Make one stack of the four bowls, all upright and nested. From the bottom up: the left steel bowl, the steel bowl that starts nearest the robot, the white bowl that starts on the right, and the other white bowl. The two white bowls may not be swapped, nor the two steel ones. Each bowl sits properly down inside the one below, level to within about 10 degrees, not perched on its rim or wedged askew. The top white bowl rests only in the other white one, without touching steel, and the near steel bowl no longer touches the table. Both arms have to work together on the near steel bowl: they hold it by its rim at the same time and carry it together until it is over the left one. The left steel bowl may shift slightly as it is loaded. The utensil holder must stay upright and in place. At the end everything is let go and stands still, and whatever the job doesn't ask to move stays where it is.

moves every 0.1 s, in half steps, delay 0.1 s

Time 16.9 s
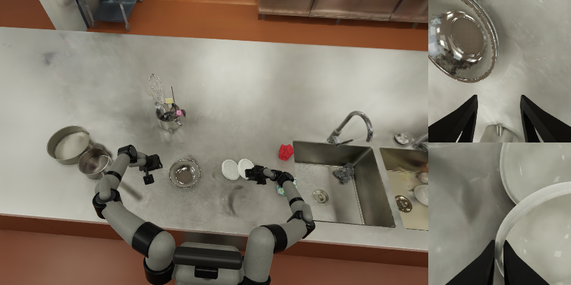C557 R552824396440579511492481598008e587742312 L432795399533593518407535491042e413709322

R500500502500500500493
R500500502500500500493
hold
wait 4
R500492500500500498493
R500484500500500494493
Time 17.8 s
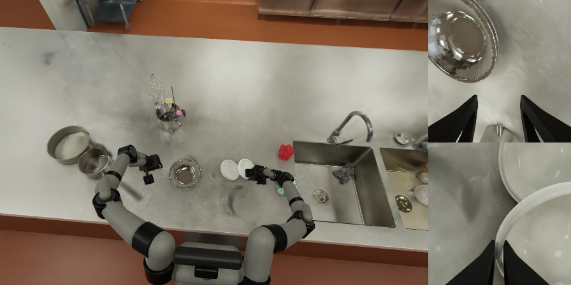C557 R552824396440579511493481598008e587741312 L432795399533593518407535491042e413709322

R502478500501500488493
R510470503503502486493
R515462507504502480493
R517458507504502476493
R515450511506500471493
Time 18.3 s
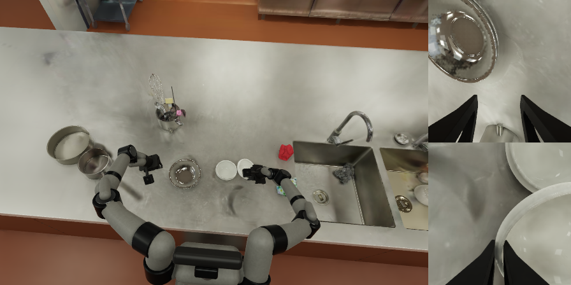C557 R551819394452587509490484598008e590734311 L432795399533593518407535491042e413709322

R515448509504500470493
R513442509505500465493
R506438505505500461493
R490444505505500461493
R478452504503500464493
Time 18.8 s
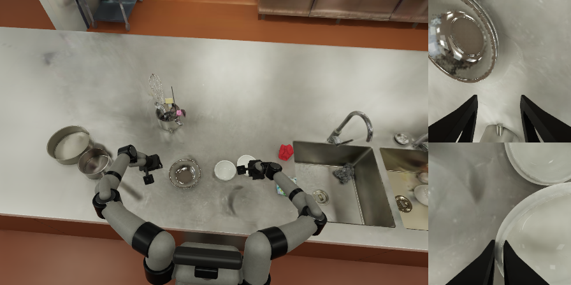C557 R553807395481598511485486598008e589723312 L432795399533593518407535491042e413709322

R452470502504496470493
R424480500504490478493
R400488498503482490493
R389492497502478498493
R389494497502480500493
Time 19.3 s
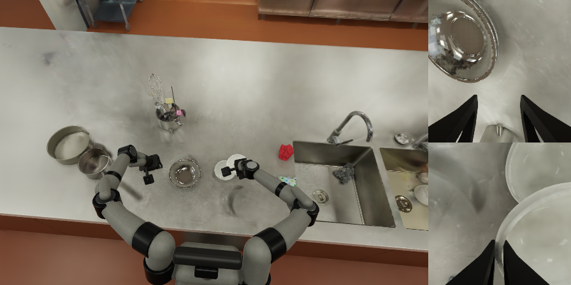C557 R534805393496599511474489596008e582720319 L432795399533593518407535491042e413709322

R389492497502480500493
R387494495502478500493
R387496495502478498493
R392496499502480498493
R390496499502480500493
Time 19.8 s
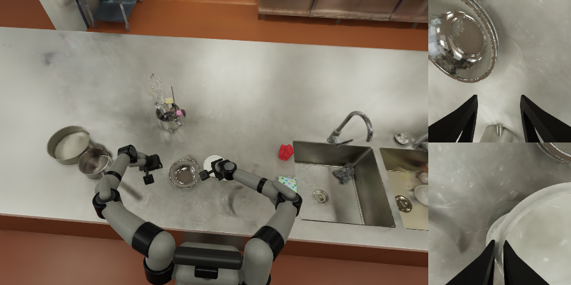C557 R506804392495599510456488589008e569724327 L432795399533593518407535491042e413709322

R393496497502480500493
R397498494500480500493
R407502494500484500493
R417504495500488500493
R431506494500492500493
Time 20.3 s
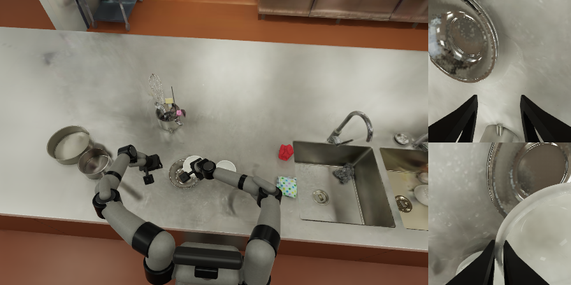C557 R481803392493599511444487582008e554727333 L432795399533593518407535491042e413709322

R441510493
R457516493
R469522494
R488516499
R498508498
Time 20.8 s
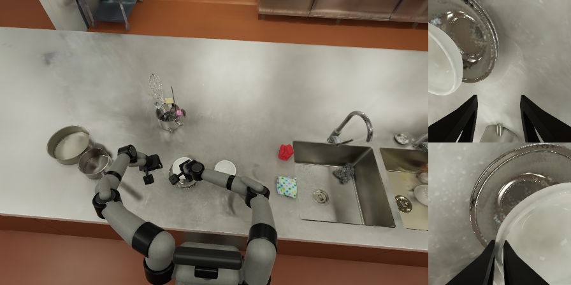C557 R471806390493599510442488581008e545730335 L432795399533593518407535491042e413709322

hold
hold
hold
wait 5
R498520498
R496540496
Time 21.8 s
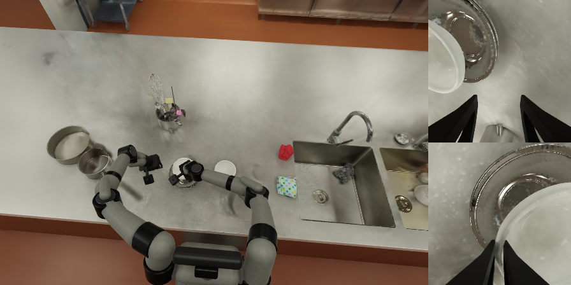C557 R471807391493599511443487581008e544731335 L432795399533593518407535491042e413709322

R493558493
R493560493
R492544495
R492528495
R492512497
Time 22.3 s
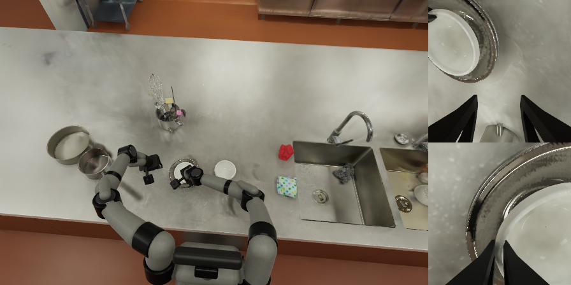C557 R472820390494599510443488581008e542737334 L432795399533593518407535491042e413709322

R494506498
R494504498500500500519
R496504498500500500519
R496500496498498500515
R500500496
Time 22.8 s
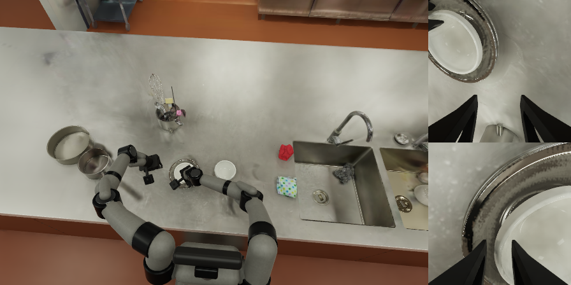C557 R471820391493599511443487581025e541736334 L432795399533593518407535491042e413709322

R502474494
R503446490
R532418495500494500500
R566410503500492498500
R616446517500492496508
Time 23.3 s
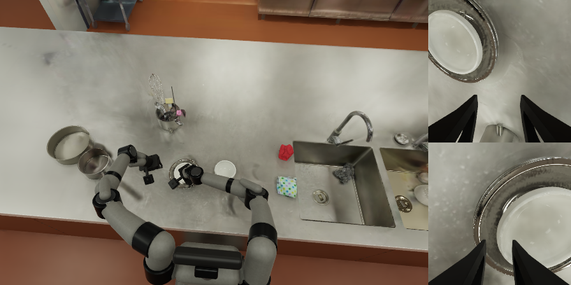C557 R474806388492599510439487578025e550731333 L432795399533593518407535491042e413709322

R640482523500492498508
R654504519498494498510
R654506519498492496507
R642498520498490498507
R640492523500492500500
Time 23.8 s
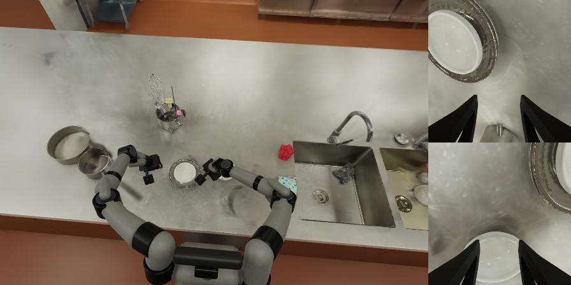C557 R507804393491599509431488571040e570723327 L432795399533593518407535491042e413709322

R632512521
R622530520
R573544512
R534554501
R505536494
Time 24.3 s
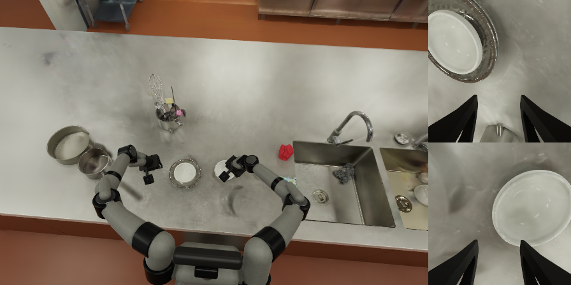C557 R532811398493599510431488571041e578722323 L432795399533593518407535491042e413709322

R492512495
R492498499
R494498500
R496498500
R496498500
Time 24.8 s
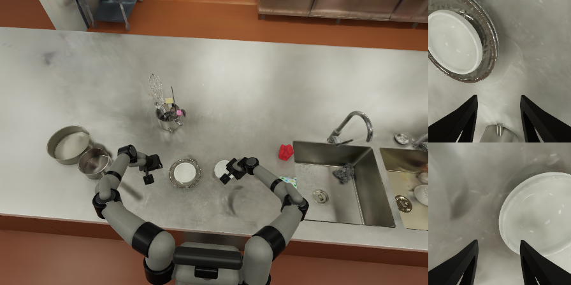C557 R531813397492599509431488571041e577724323 L432795399533593518407535491042e413709322

hold
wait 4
R498518500500498500500
R494534502498496500500
R494548504498498500494
R494556498498498502494
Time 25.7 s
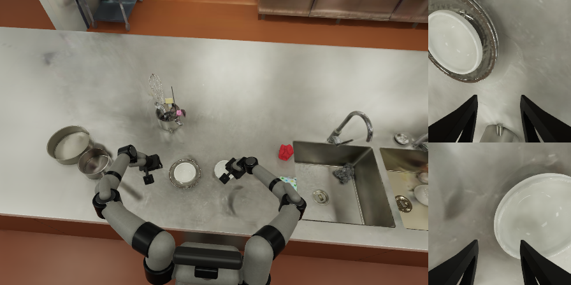C557 R531817399492599509429488570039e575727324 L432795399533593518407535491042e413709322

R494546497498500502493
R496534498
R496516500500500500466
R498508500500500500468
R502504500500500500484
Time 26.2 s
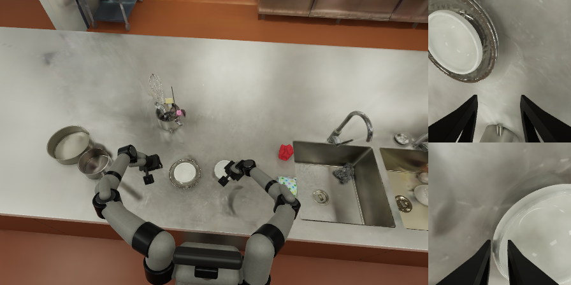C557 R529823399491599508429488569008e573731325 L432795399533593518407535491042e413709322

R502504500500500500493
R502504500500500500493
R502504500500500500493
R502488500
R502472498
R500448498
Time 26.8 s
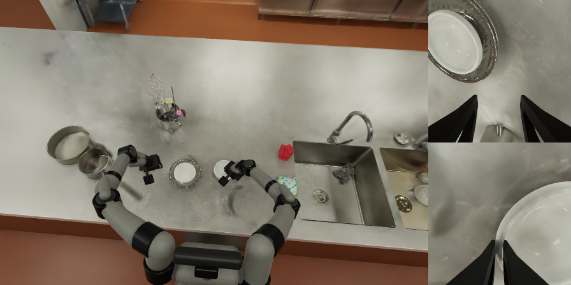C557 R529823398491599507428488568008e573730325 L432795399533593518407535491042e413709322

R502428504
R487414507
R468410503
R433430495
R411450491
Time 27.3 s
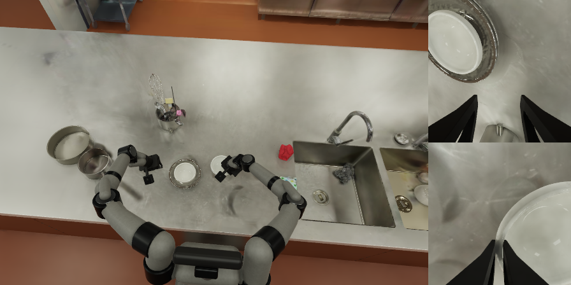C557 R520804398492599508429488570008e573723326 L432795399533593518407535491042e413709322

R392476483
R380488480
R382492484
R386494483
R392496483
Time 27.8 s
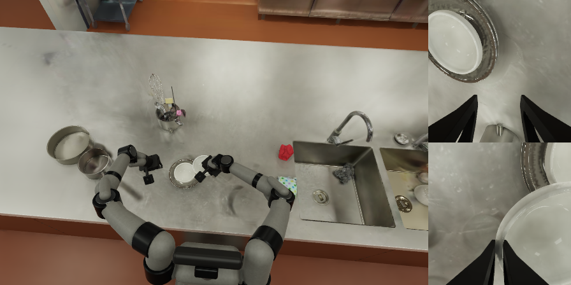C557 R494801394491599508429488569008e563724330 L432795399533593518407535491042e413709322

R398500484
R414504485
R425506486
R449514490
R465520493
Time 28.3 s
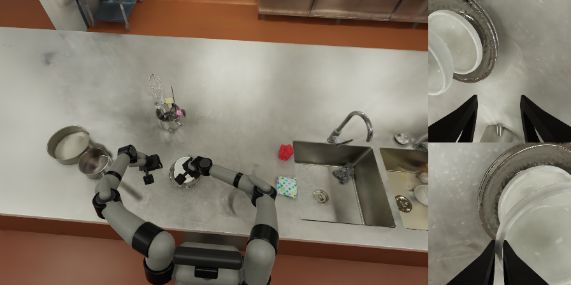C557 R474802392490599508428487569008e550728334 L432795399533593518407535491042e413709322

R484514497
R494506498
hold
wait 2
R504512506
R507528511
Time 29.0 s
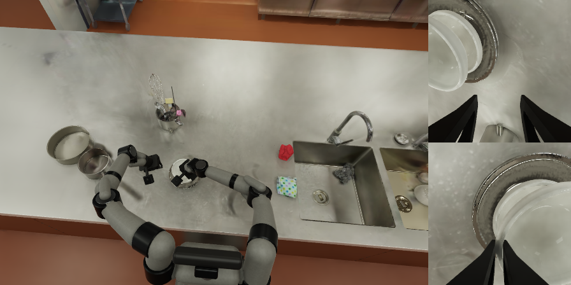C557 R472805392491599508429488569008e547730335 L432795399533593518407535491042e413709322

R507540507
R502544502
R496530498
R496520494
R496512496
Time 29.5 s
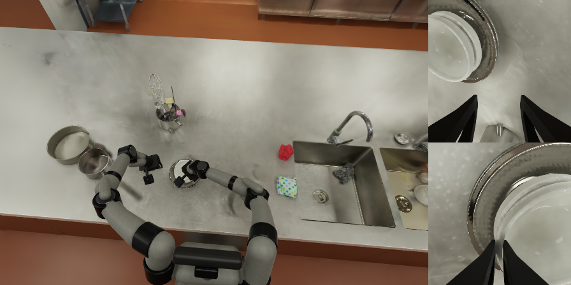C557 R474814393492599508429488570008e545733335 L432795399533593518407535491042e413709322

R496508498
R498508496500500500519
R500508496500500500519
R500504496498500500515
R500502496
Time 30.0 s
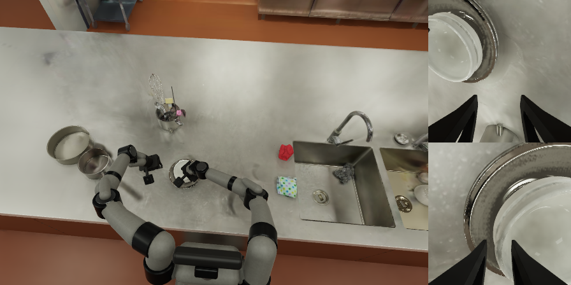C557 R473814393491599509429487569025e545733334 L432795399533593518407535491042e413709322

R503480494
R505458492
R517428489500500500507
R531414487502500498507
R547420482502502498514
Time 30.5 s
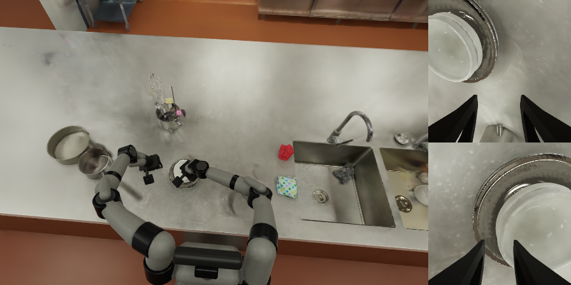C557 R474802390490599508428487568031e550729334 L432795399533593518407535491042e413709322

R552432476500502498511
R548454478498502498506
R541468485
R525484492
R514494497
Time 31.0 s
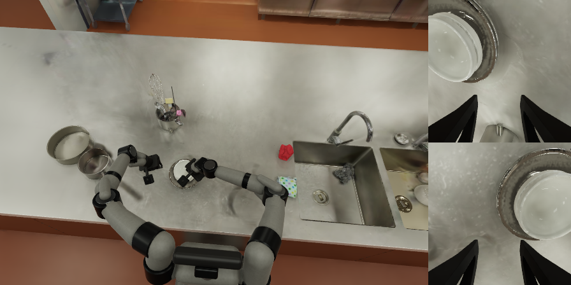C557 R482791385490599509428487569041e560721332 L432795399533593518407535491042e413709322

R508500499
R506498500
R506498498
R504498498
R504498500
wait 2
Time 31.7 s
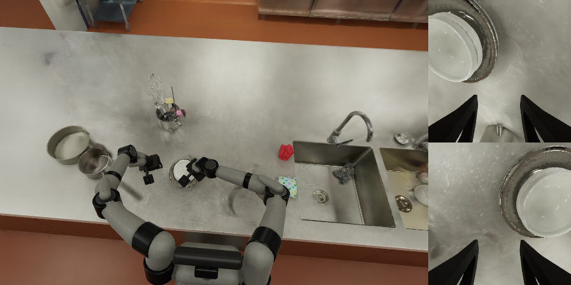C557 R483791385491599508429488569041e561720332 L432795399533593518407535491042e413709322

hold
hold
hold
hold
hold
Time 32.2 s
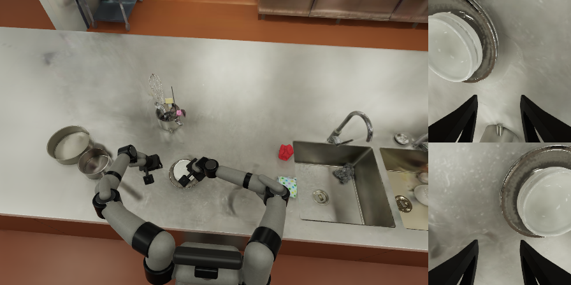C557 R483791385491599508429488569041e561720332 L432795399533593518407535491042e413709322

hold
hold
hold
hold
hold
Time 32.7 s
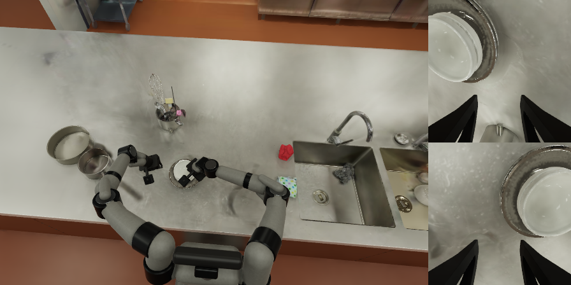C557 R483791385491599508429488569041e561720332 L432795399533593518407535491042e413709322

done
